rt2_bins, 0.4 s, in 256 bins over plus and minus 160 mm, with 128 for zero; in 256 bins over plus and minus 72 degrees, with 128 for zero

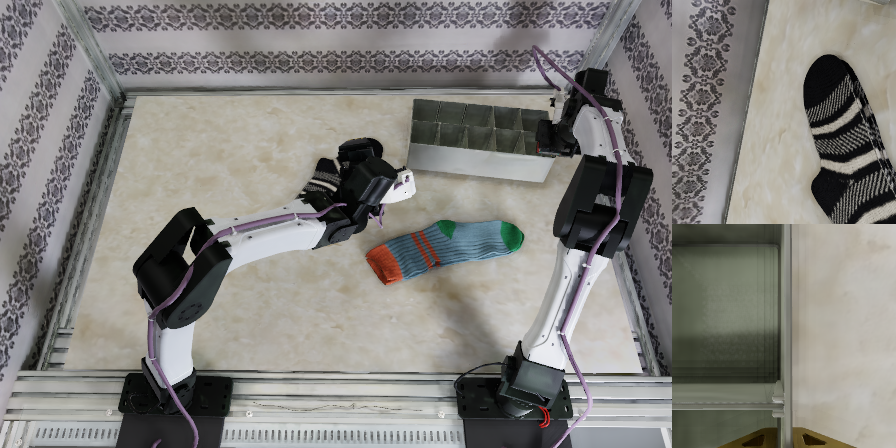R 524 -452 70, 41 -5 -91, -13 -99 0, 3. L 397 -40 160, 86 -16 -49, -52 -21 -83, 93. Camera -176 -5 966, 49 2 -87, 1 -100 -2

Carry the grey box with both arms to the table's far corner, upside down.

0 105 153 137 127 134 128 255 141 88 124 140 130 121 0
